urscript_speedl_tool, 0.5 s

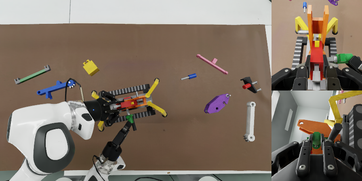R -27 617 -76, 52 -11 84, 17 99 3, 22. L -56 576 5, 70 69 16, 23 -1 -97, 25. Camera 748, 0 99 11, 100 0 0

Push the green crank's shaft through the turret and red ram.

speedl(in_tool([-0.008, 0.002, 0.009, -0.01, -0.01, 0.03]), a=5) # right
rq_move(255) # right
speedl(in_tool([-0.001, 0.001, -0.002, 0.00, 0.00, 0.00]), a=5) # left
rq_move(255) # left
